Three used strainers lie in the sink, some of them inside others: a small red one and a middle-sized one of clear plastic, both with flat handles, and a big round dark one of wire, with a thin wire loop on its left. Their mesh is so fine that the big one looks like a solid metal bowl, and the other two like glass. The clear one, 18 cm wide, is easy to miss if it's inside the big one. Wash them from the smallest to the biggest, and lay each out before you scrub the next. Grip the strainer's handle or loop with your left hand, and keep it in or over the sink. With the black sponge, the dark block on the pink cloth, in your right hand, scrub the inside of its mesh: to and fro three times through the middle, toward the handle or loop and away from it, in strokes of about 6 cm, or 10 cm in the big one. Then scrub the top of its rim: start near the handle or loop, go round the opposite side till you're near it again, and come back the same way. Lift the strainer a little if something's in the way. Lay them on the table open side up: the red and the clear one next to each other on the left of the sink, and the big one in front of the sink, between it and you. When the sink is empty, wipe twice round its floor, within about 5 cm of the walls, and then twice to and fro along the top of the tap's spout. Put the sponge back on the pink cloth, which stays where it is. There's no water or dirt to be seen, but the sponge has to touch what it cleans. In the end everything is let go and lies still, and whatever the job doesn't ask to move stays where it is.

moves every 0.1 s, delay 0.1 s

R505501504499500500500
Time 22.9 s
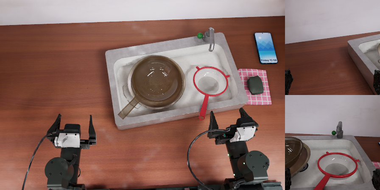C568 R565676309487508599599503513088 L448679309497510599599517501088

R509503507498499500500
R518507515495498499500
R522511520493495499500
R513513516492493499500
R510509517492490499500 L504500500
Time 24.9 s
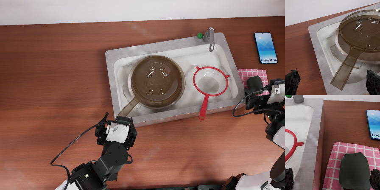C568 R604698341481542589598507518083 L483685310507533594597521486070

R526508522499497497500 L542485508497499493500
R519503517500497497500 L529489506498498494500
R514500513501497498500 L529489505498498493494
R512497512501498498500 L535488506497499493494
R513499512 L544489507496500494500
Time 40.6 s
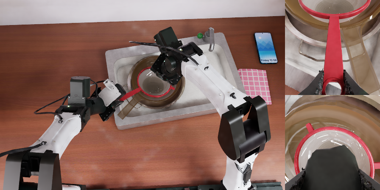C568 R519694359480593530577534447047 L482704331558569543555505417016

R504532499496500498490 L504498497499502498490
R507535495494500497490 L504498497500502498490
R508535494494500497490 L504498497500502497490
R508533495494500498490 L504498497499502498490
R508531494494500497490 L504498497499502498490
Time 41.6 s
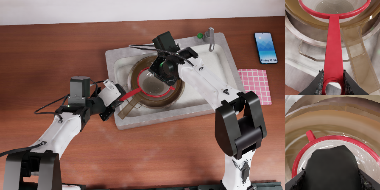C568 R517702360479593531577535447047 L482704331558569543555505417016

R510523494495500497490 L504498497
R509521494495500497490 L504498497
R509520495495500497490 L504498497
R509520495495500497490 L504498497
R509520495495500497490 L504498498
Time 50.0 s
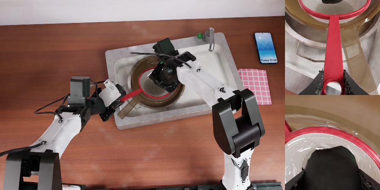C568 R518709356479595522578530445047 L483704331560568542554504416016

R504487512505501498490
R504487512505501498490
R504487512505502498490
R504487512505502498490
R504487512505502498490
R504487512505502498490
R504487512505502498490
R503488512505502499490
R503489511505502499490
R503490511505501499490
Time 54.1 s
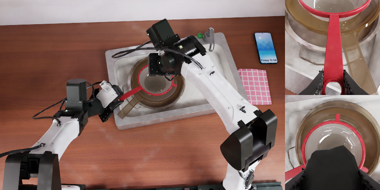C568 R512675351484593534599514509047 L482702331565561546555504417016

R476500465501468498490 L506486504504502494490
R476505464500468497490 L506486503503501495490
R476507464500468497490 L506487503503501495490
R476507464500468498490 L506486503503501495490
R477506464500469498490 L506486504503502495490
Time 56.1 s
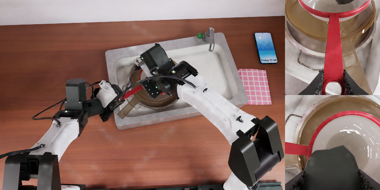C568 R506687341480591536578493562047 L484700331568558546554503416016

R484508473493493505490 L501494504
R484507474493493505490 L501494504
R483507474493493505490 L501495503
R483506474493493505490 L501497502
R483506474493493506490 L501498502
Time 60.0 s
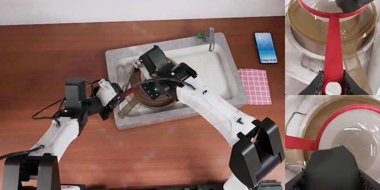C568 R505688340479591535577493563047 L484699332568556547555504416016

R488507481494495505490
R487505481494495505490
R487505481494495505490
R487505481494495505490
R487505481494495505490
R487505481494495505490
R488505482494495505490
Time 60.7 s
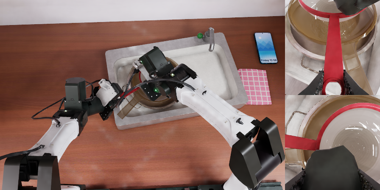C568 R505688339479591535577493564047 L484699332568556547555504416016

R491505486494496504490
R493505490495497503490
R495505492496498502490
R496505493496498502490
R497504494497499501490
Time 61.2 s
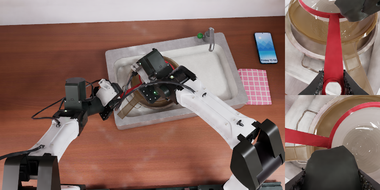C568 R503688336475591532575497566047 L484699332567557547555504417016

R498504494497499501490
R498504495497499501490
R499504495497499501490
R499504495
R499504495
R499504495
R499504495
R499504496
R500504496
R500503497
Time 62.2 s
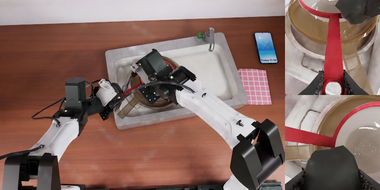C568 R502688336474591531575499567047 L484699332567557547555504417016

R500503498
R500503498
R500503498
R510498498501501501490
R520494497503502502490
R532493495504502501490
R540493496505502501490
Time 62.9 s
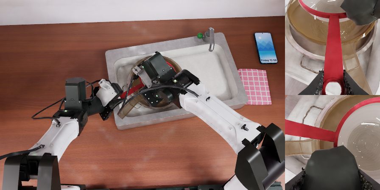C568 R504688333472591531574500567047 L484699332568556547554504416016

R545495504506502500490
R545496511506501500490
R541499522505500499490
R537502529504499499490
R524502524504498499490
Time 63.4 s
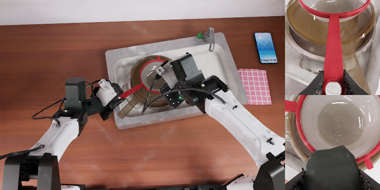C568 R521687335471588537577498564047 L484698332568556547554504416016

R520504528502497500490
R519506533
R516504531
R511498536502499501490
R507496542502499502490 L502498499
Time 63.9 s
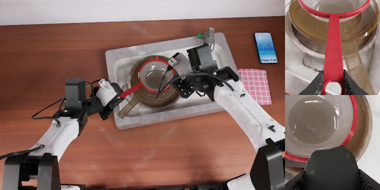C568 R529689343470588536575499566047 L483699332567557548555505417016

R498496548502499503490 L502498499
R490497548501499503490 L502498499
R480496544502499505490 L502498499
R474495542503499506490 L501498499
R480495531503500505490 L501498499
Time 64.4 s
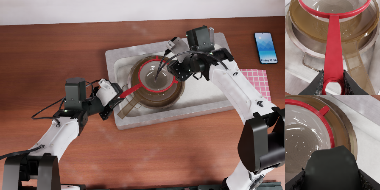C568 R526688360465586537574502567047 L483699332567557548556505417016

R476496527503501506490 L502498499
R469495525503501507490
R463497522502501505490
R460499515500502504490
R461499506498503502490
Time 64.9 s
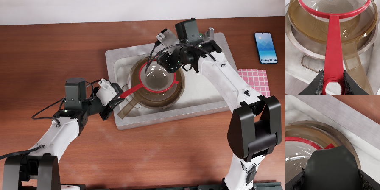C568 R516688365460584537573504568047 L484699332567557547555504417016

R464498501498504500490
R468495493498505498490
R470493488499505498490
R475492484500505498490
R479490481502505498490
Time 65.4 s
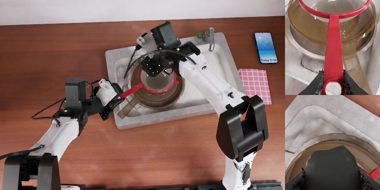C568 R500687359459585533572508569047 L484699332568556547555504416016

R490490489503505499490
R499489487505506499490
R503489487507506499490
R503489485508505499490
R502488490508504499490
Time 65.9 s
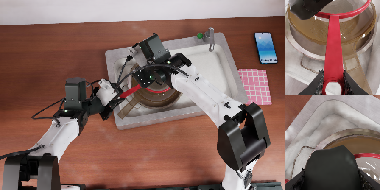C568 R495688349461585534572506569047 L484699332568556547555504416016

R504490499506505499490
R504491505504505499490
R503496507503504499490
R502499506502503499490
R501502506
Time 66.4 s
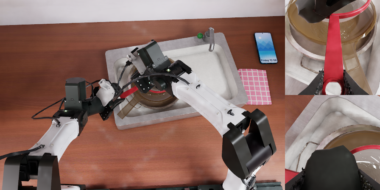C568 R495687346462585537573503568047 L484699332568556547555504416016

R501505505501502499490
R501508505
R500510505500502498490
R500512505
R500511505
R500511505
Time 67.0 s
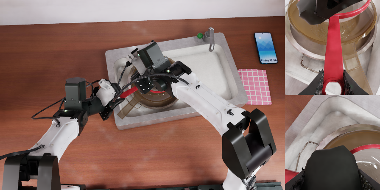C568 R495688346462585537573503568047 L484699332568557547555504416016

R501510505
R501510505
R501510505
R501510505
R501510505
R501509505
R502506504
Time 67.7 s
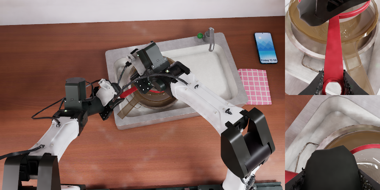C568 R494689347462585537573503568047 L483699332567557547555504417016

R503505503 L501498500
R503504503 L501498500
R503504503 L502498499
R503504503 L502498499
R503504503 L502498499
R503504503 L502498499
R503504503 L502498499
R503503503 L502498499
R503503503 L503498499
R503502503 L503498499
R503502503 L502498499
R502501502 L502498499
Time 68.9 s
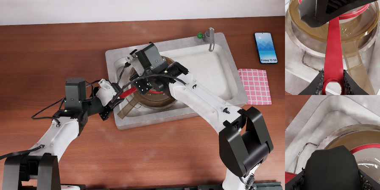C568 R494690347463585537574503568047 L483699332566558547556504417016

R502501502 L502498499
R502500502 L502498499
R502500502 L502498499
R502500502 L503498499
R502500502 L503498499
R501499501 L502498500
hold
R504496514502501503490
R508493527505502506490
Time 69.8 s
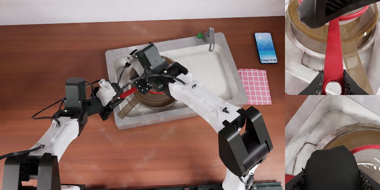C568 R494691347464585538574502567047 L483699332567557547555504417016

R510493536503501505490
R513493538500500502490
R518494537499499500490
R525494536499498499490
R530490528499497499490 L498501501
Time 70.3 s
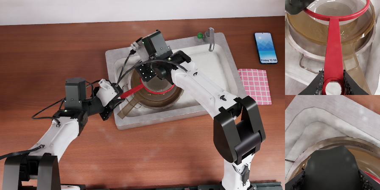C568 R499692360463584540577503564047 L484698331569556546554503416016

R533487523500496500490 L498501502
R538486515500496500490 L497502502
R541486508500496501490 L496502502
R542487499498496500490 L495503503500498502490
R540487490496495499490 L494503504500497502490
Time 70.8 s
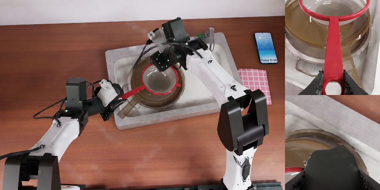C568 R516692369466587537578504563047 L486698331571555545552502415016

R535485479495494499490 L493503504500496503490
R532482475495495499490 L491505506499495503490
R525482469498495502490 L491505506499495504490
R516482464500494504490 L491505506499495504490
R506484456501493506490 L490505507499494504490
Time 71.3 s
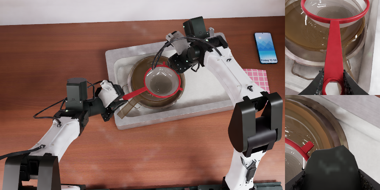C568 R529693363471591530579505561047 L487697330573554543549502413015

R497486452501492508490 L490504508500493504490
R489485452503493508490 L492503507500495503490
R486485452503495507490 L493502506499495502490
R476485455504496507490 L494502504498496501490
R471485458504497508490 L494502503499496501490
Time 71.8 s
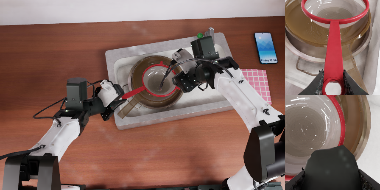C568 R531693345468590528576507564047 L485698331570556545552505414015

R464486466503498507490 L494502503499496501490
R460488473503500506490 L494503503498496501490
R471489483502500505490 L494503502498496501490
R470489488502501505490 L494503502498496501490
R464488491502500505490 L495503501498497500490
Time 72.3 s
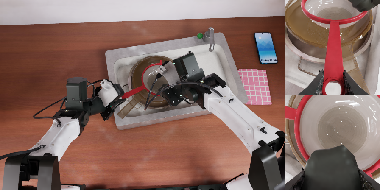C568 R519692335465588531575507565047 L485698331569556546552506415015

R466488492501499505490 L495503501497497500490
R463489499499499502490 L496502501497498500490
R459488509499499499490 L497502500498498499490
R465488508
R477485504 L501500498498500498490
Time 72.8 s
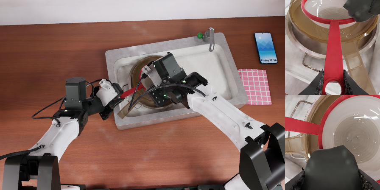C568 R507692336468590531576505565047 L483699332566557548555507416015

R489484499500498503490 L503500497498501497490
R490471499501498503490 L503499497498501497490
R490459499501498504490 L502500497498500498490
R494448504502497505490 L501501498497500498490
R498442510504498506490 L499503499497499499490
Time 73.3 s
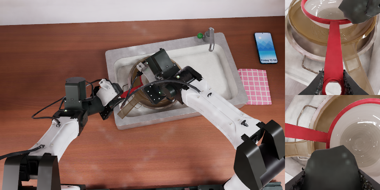C568 R505688335471591528577505564047 L484698332568555547553506416015

R497454509505497506490 L499504499497498500490
R497468507504497506490 L498506498497498501490
R497479502502497505490 L498506498496498501490
R496480502503497505490 L497506498497498501490
R495481502503497505490 L498506498497498501490
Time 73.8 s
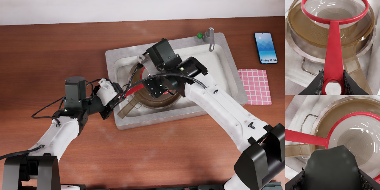C568 R506679337471591529577504564047 L485697332569555547553506415015

R495481502503497505490 L498506498496498501490
R495481502503497505490 L498506498496498501490
R495481502503497505490 L497506498497498501490
R495481502503497505490 L497506498496498501490
R496483501502497505490 L498507497496498501490
R498487499501498504490 L498507498496498501490
R499490498501498503490 L498507497496498501490
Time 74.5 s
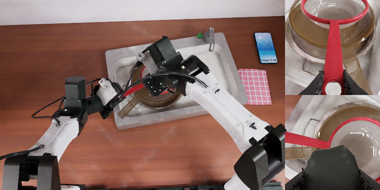C568 R505677338468590530576505565047 L485697332569554547553506415015

R499491498 L497507498496498501490
R500491499 L497507498496498501490
R500491499 L498507498496498501490
R500491499 L498507497496498501490
R500491499 L498507497496498501490
R500491499 L497507497496498501490
R500491499 L497507497496498501490
R500491499 L498507497496498501490
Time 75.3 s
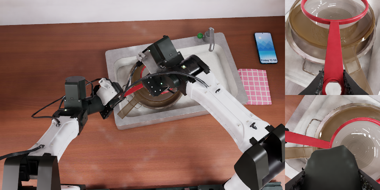C568 R504677338467590529575506566047 L485697333569554547553506415015

R500491500 L498507497496498501490
R500493500 L498507497496498501490
R500496500 L497507497496498501490
L497507497496498501490
L498507498497498501490
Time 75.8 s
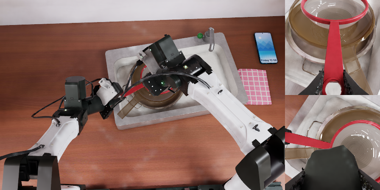C568 R504675337465589530574507566047 L485697332569555547553506415015

L498506498497498501490
L498507498497498501490
R507500501501502500490 L497507498497498501490
R514501502503504501490 L497507498497498501490
R527505505505507502490 L498507498497498501490
R538513504505510502490 L498507498497498501490
R538519502502510500490 L498507498497498501490
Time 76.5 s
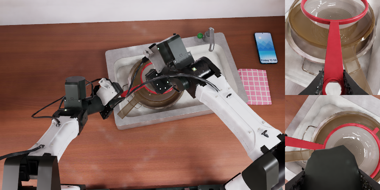C568 R509672340463585538577506563047 L485697332569555547553506415015

R539521502502510500490 L497502498497498501490
R540521503503510501490 L496498498497498501490
R545521503503512501490 L496494498497498501490
R532519500501508500490 L497492501
R531518500500508500490 L495484502
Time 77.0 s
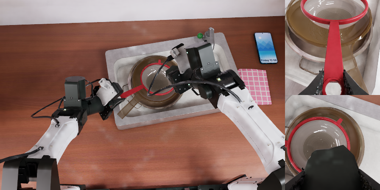C568 R526674343466580550586504551047 L484696331569556546553504415015

R534519501500510500490 L494477501
R542519502500512500490 L493469502
R530517500500509500490 L493475503502498501490
R530516500499510500490 L487478502502496500490
R534516501498512500490 L482481498501494500490
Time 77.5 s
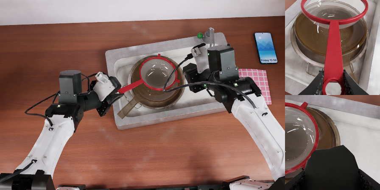C568 R541674346472576559592504539047 L483686331569556546554504416015

R543516503498515500490 L478477498501493500490
R531516501498511500490 L485481499502495500490
R529518500498511500490 L477488498502492500490
R531520501497512500490 L466497494500488499490
R534521501497514500490 L462501492499487499490
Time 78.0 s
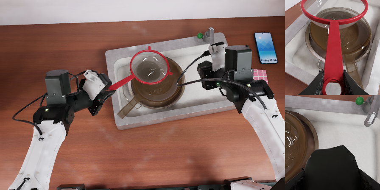C568 R553675348480575563596504526047 L476678331564554555561507421015

R526524499497511500490 L462509487497486498490
R518529497496508500490 L461515485496485497490
R514531496496507500490 L459516484496484497490
R510529496496506500490 L459515485497484496490
R507529495495504499490 L459514485498485496490
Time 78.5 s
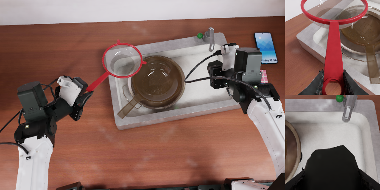C568 R561677350485573566598504517047 L458676328551551569577509437015

R505528495495504499490 L460515486498485496490
R504526495495503499490 L461514487498485496490
R504525495494503499490 L461514486499485496490
R504524495494503499490 L462515486499485496490
R504524495495503499490 L465524487498486495490
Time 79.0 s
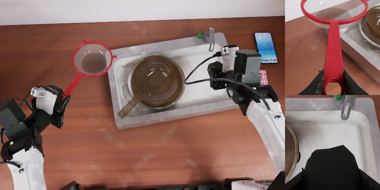C568 R562679350486573567599504516047 L439676325535547581589508456015

R504523495495503499490 L468532488498487495490
R504524495494503499490 L479532489497491495490
R504523495494503499490 L490542491495494494490
R504523495494503499490 L496549493495497494490
R504523495495503499490 L498555492494497493490
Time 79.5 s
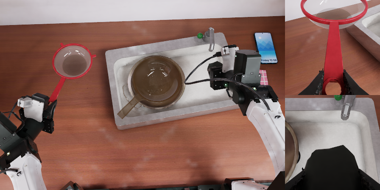C568 R562679350486573567599504516047 L428683323524543587594511469015

R504523495495503499490 L500559492494498493490
R503520496495503500490 L502557492494498494490
R503517497496503500490 L504555491493498494490
R503517498496502500490 L505545490493498494490
R502517498496502500490 L505539490494498494490
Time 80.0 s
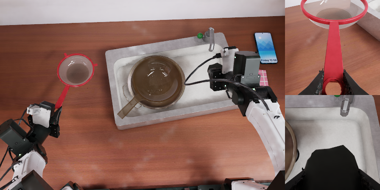C568 R562680350487574566599504515047 L427700323523544587595510470016

R502517498496502499490 L504535491495498495490
R502516497496502500490 L505534490494498495490
R502516497496502500490 L505531490494499494490
R502516497496502500490 L505527490494499495490
R502515498496502500490 L505525490495499495490
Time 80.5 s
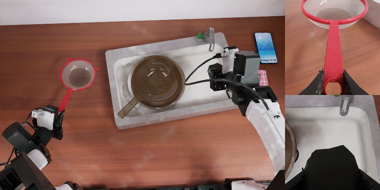C568 R562681350487574566599504515047 L427708323524544587595509470016

R502516497496502500490 L505522490495498496490
R502513498497501499490 L505522490495498496490
R502512498 L505522490495498496490
R501511498 L505523490494498495490
R501511498 L505521489494498495490
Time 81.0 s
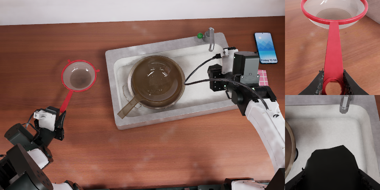C568 R563682350487575565599504514047 L427711323524543587595509470016

R501511498 L505517489495498496490
R501511498 L505515490495498496490
R501511498 L505514490495498496490
R501509498 L505514490495498496490
R500505499 L505514490495498496490
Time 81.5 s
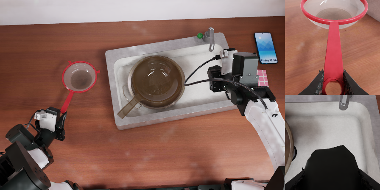C568 R563684349488576564599504514047 L427712323524544587595509470016

L505514490495498496490
L504514490495498496490
L504514490495498496490
L503511492496499497490
L502510494496499497490
